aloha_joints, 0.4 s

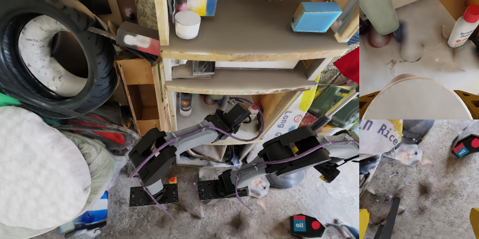R joints -83 107 83 -60 0 -24, 44 -518 594, 1 -11 -99, -86 -51 5, 93. L joints -61 94 68 -21 -23 -21, 270 -202 665, 65 -36 -67, -50 -86 -3, 60. Camera -127 35 1349, 51 -3 -86, -8 -100 -2
[-1.062, 1.637, 1.182, -0.359, -0.407, -0.359, 0.65, -1.450, 1.864, 1.452, -1.046, 0.000, -0.414, 1.00]

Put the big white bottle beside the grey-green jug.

[-1.018, 1.735, 1.344, -0.287, -0.504, -0.425, 0.21, -1.450, 1.864, 1.452, -1.046, 0.000, -0.414, 1.00]
